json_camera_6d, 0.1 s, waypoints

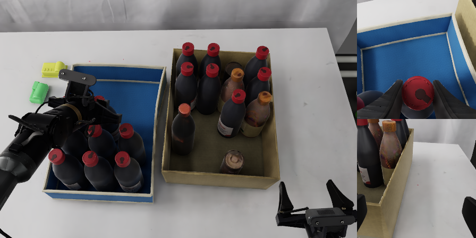R 283 152 711, -4 -74 67, 100 -5 1, 100. L -192 -39 770, 19 -26 95, 96 26 -12, 31. Camera 865, 1 -46 -89
{"right": {"position": [0.283, 0.152, 0.711], "rotation": [-0.021, -0.668, -0.743, 0.999, -0.046, 0.013], "gripper": 0.100}, "left": {"position": [-0.192, -0.039, 0.770], "rotation": [0.211, -0.931, -0.298, 0.959, 0.256, -0.121], "gripper": 0.031}}

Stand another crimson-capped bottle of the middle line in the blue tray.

{"right": {"position": [0.284, 0.152, 0.711], "rotation": [-0.023, -0.668, -0.744, 0.999, -0.047, 0.011], "gripper": 0.100}, "left": {"position": [-0.192, -0.043, 0.761], "rotation": [0.205, -0.932, -0.300, 0.961, 0.249, -0.117], "gripper": 0.054}}
